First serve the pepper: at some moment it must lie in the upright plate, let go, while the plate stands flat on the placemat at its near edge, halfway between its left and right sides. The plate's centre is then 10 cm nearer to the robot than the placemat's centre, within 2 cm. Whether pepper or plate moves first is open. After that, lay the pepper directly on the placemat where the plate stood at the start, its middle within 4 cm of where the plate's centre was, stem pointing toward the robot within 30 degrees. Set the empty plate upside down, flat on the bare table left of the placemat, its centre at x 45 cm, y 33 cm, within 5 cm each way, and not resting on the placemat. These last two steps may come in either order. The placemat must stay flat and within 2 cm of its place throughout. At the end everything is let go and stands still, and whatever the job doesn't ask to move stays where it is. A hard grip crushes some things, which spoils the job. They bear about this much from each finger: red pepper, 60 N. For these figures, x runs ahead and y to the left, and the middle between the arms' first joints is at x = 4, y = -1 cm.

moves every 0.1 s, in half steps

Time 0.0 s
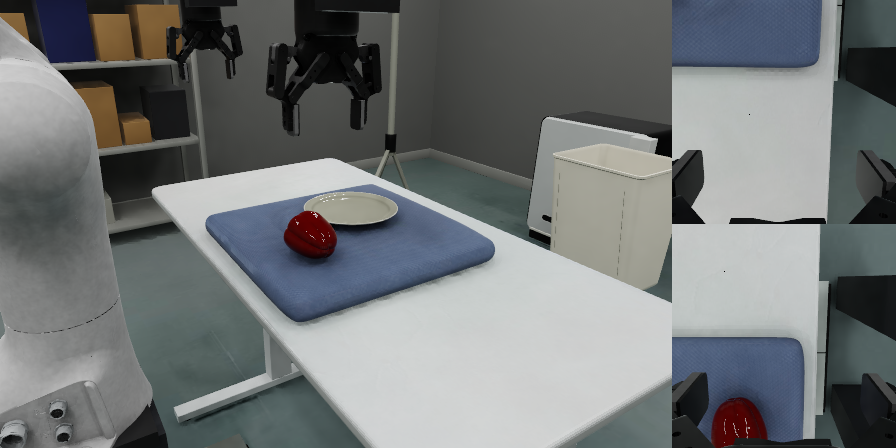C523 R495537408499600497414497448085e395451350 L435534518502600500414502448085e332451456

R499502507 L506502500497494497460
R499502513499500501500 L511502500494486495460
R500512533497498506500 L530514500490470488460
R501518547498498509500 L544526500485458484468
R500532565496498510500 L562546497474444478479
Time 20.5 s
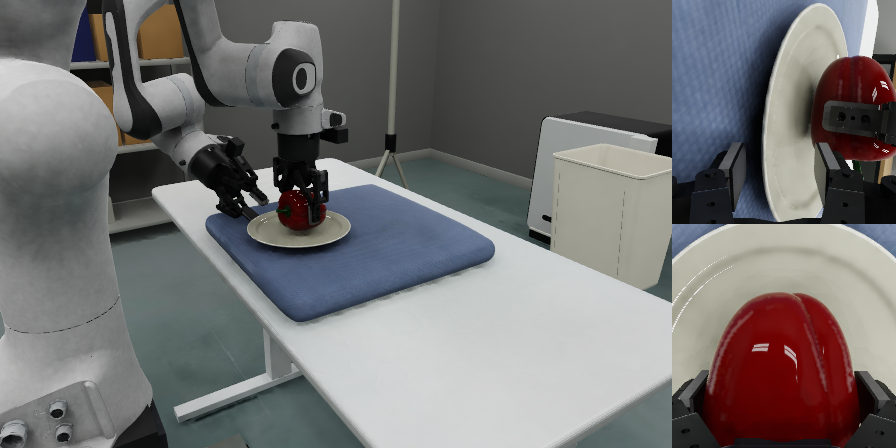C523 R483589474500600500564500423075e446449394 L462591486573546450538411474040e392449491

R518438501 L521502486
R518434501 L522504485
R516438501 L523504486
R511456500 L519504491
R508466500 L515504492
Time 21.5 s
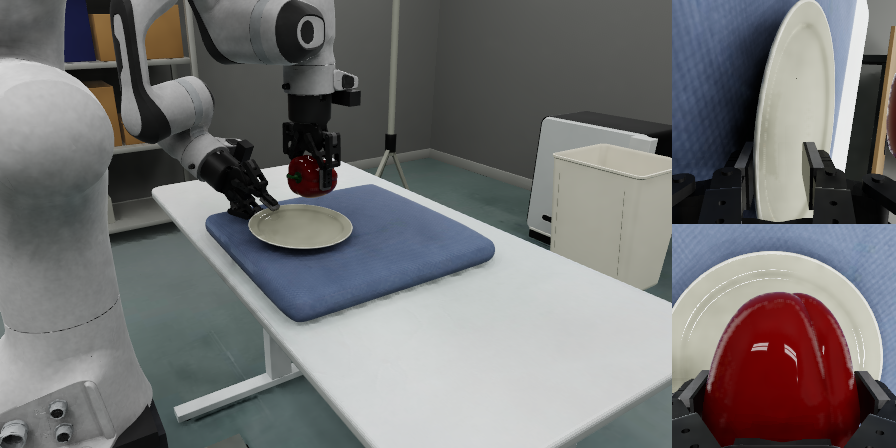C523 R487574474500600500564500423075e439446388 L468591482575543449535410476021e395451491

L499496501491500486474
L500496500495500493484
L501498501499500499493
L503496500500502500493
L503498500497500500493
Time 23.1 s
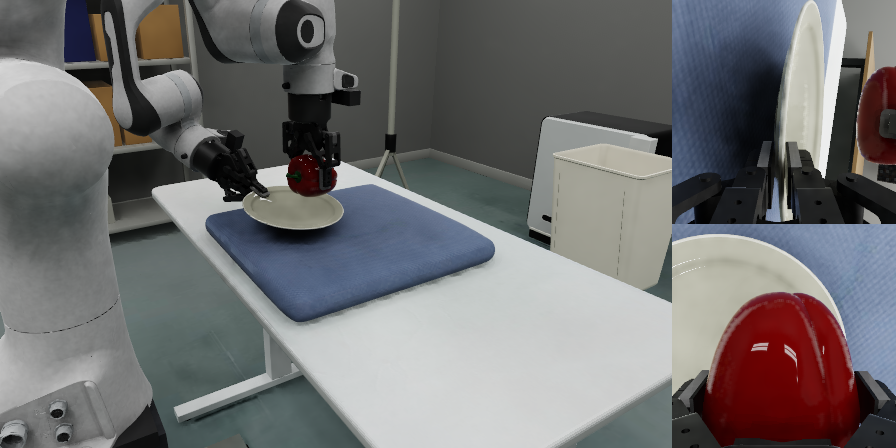C523 R487574474499600500564500423075e439446388 L461585493577538448531407479007e389449494

L447480590501502501493
L447476596502502504493
R503500503500502500490 L447460596491494513493
R504500504 L447452590481488521493
R509500511500504500490 L451446583467482530493
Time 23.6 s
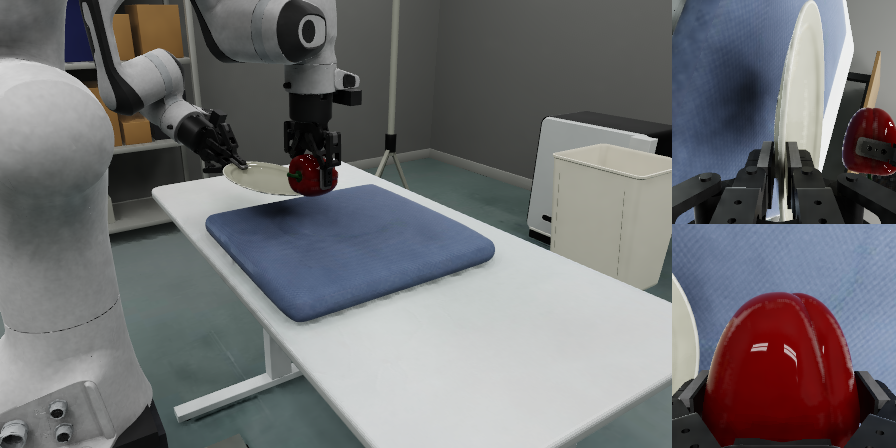C523 R488573475499600500562501422075e440446388 L447577518575542449544411491007e378447497

R513500515 L454446580455474537493
R521500525 L459452574441466544493
R525500529 L462456568428460548493
R530504536 L467464559423460546493
R518504522 L479478541452476529493
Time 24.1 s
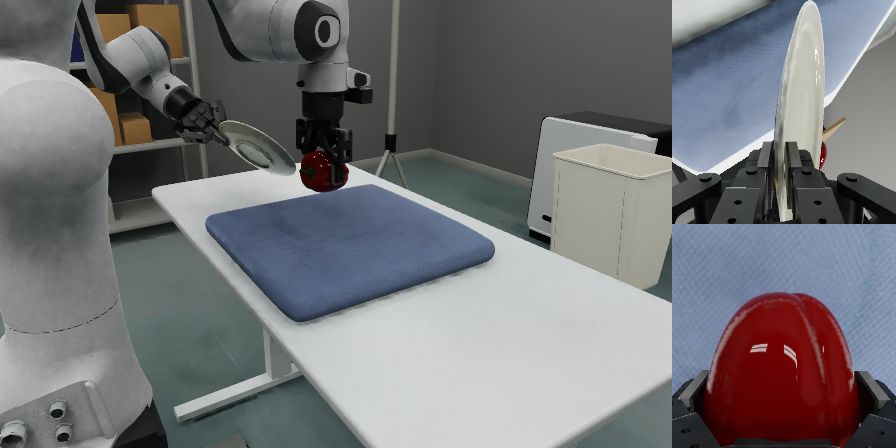C523 R493574481499600500562501421075e446449393 L438566536575542449566446552007e371446497

R521506525499504499490 L479480541449474529493
R525510531 L480486539425462543493
R537518545 L473486554417460546493
R539528544 L475498548417462546493
R536530541 L485502537414464546493
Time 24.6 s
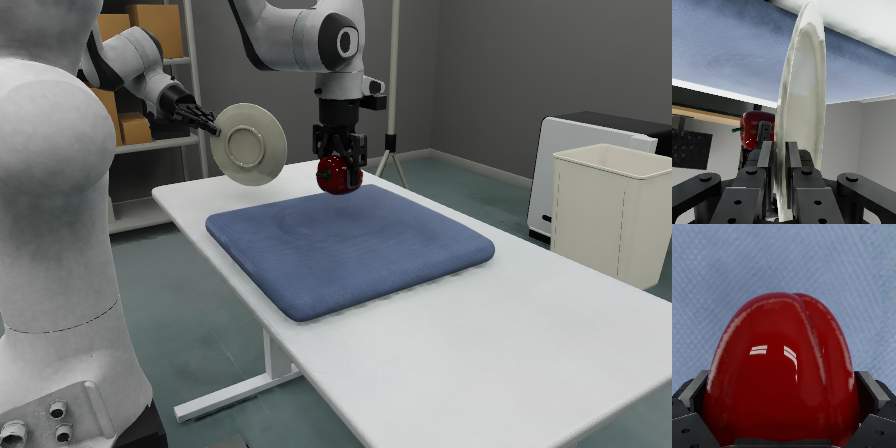C523 R501579490499600500561500421075e454455400 L431565546577536447548523585007e375449505

R528528537500502500490 L487508532414466546493
R524530533 L487512535414466546493
R522532523 L490524529416468545493
R518532519 L494530524417470543493
R511530515 L494538521428476537493
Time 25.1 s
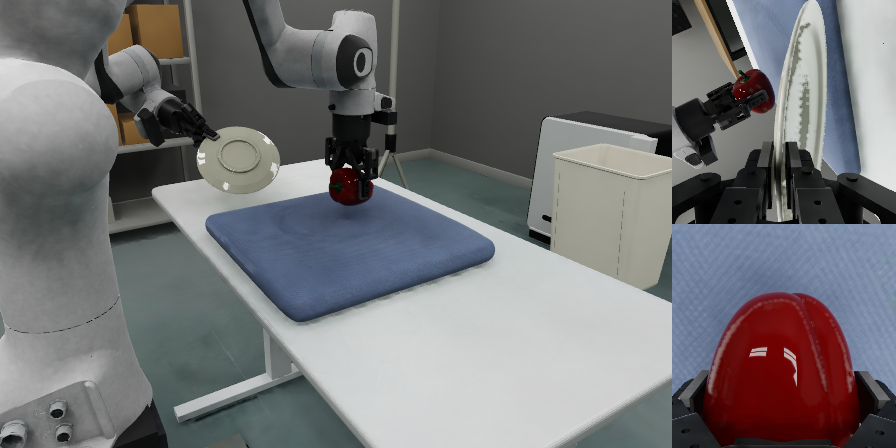C523 R506587497499600500560500420075e461462407 L428572553579527445500590543007e383458518

R507528510 L495540520440482532493
R504522504 L498538514456488522493
R503518503 L500538511470492515493
R501514501 L502536510483494506493
R501512501 L503534506494498500493
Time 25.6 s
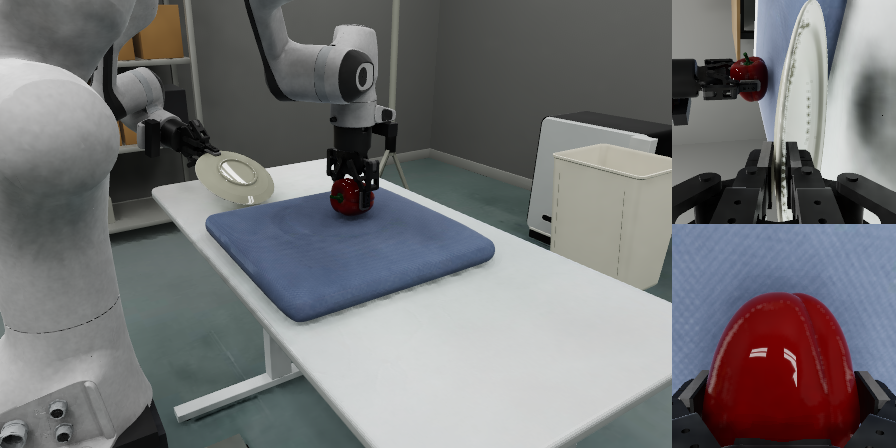C523 R507592498499600500560500420075e463465410 L427583555580522444482597513007e389468528

R501510501 L503530503
R501506501 L503530503
L504520504500498497493
L503514503
L501504501
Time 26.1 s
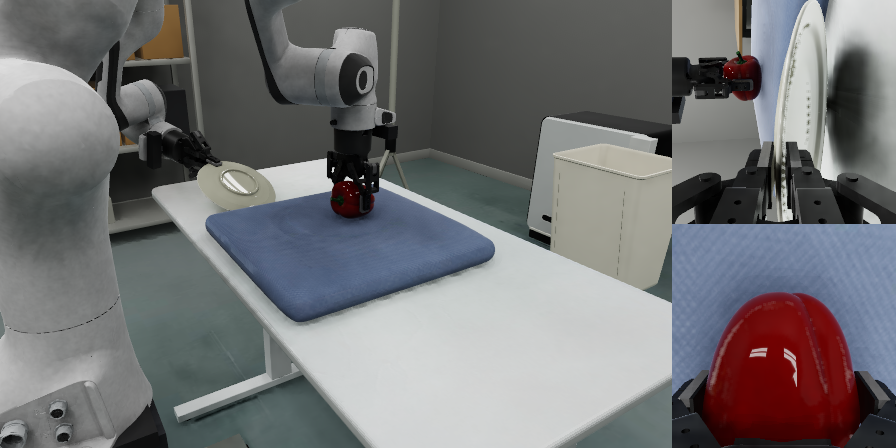C523 R507593498499600500560500420075e463465410 L427588555581521444483598511007e390473532

hold
hold
hold
R500502500500502500514 L501500501500500500528
R500502500500502500510 L501500501500500500528
R500500500500500500510 L500506503503500503528
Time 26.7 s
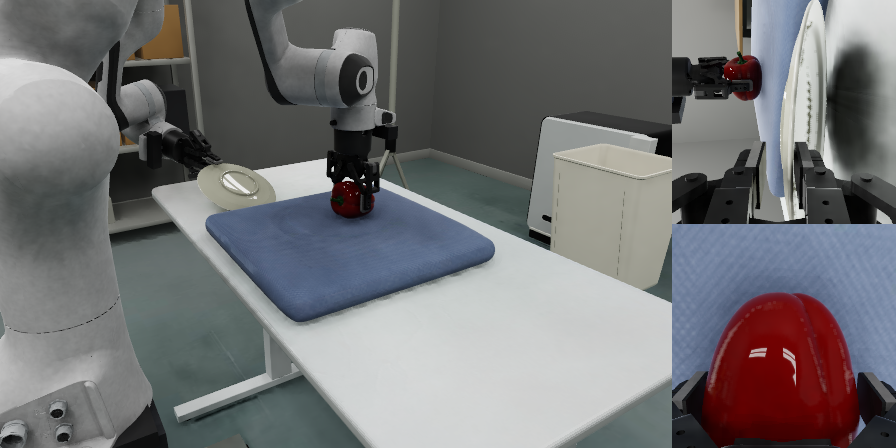C523 R507594498499600500559500420082e463465410 L427589556581521445483598512023e390473532

L499512501505500507518
R499488499 L494526503511500515512
R499478499 L493534502514500521500
R499456499 L493542502517500523506
R496442499 L494544500515500525500
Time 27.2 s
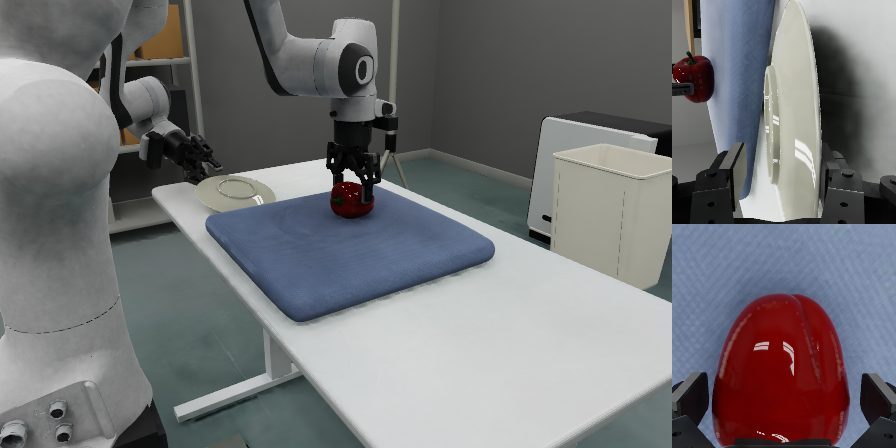C523 R507588498500600500560500420085e461463408 L425597557576539447468592522041e393470529

R497438497 L493538502514498521505
R497442497 L492530506512498516500
R499450499 L482516511506500508500
R499450499 L478508512
R497450497 L472502515
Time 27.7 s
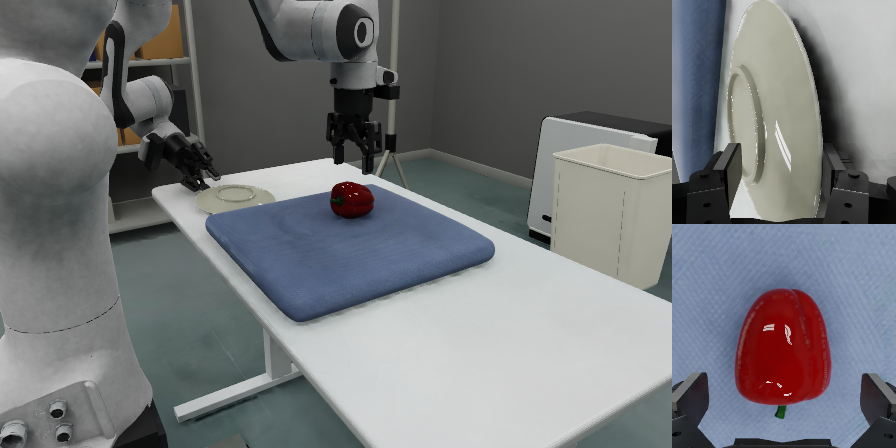C523 R507573498500600500560500420085e457458404 L422602559572550451459587528044e394470527

R497450497 L470502518
R497464497 L471498520
R499476499 L471496520
R499492499 L468482520501500501540
R497496500 L465470520500500503540e494492495
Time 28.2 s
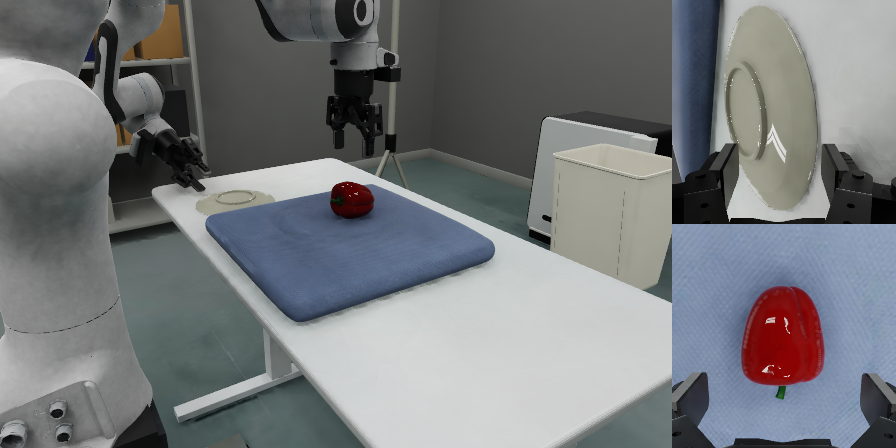C523 R507566498500600500560500420085e455456402 L415600564572550451459587528052e392470530

L464452521499500501538e488482489
L463446523499502501528
L463450523500502500519
L463452520500502500509
L474466514
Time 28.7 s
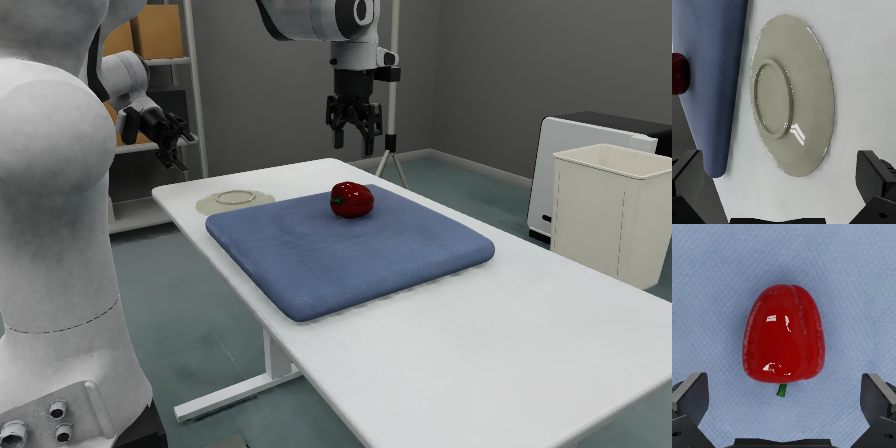C523 R507566498499600500560500420085e455456402 L406587570572550451459587529085e387466527

L483476509
L493492502
L496498499
hold
hold
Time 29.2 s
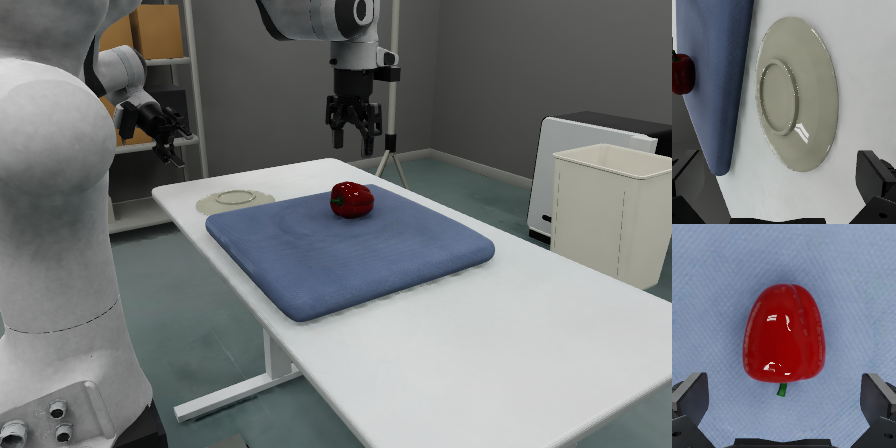C523 R507566498499600500560500420085e455456402 L405585571571550451459587529085e386465526

hold
hold
hold
hold
hold
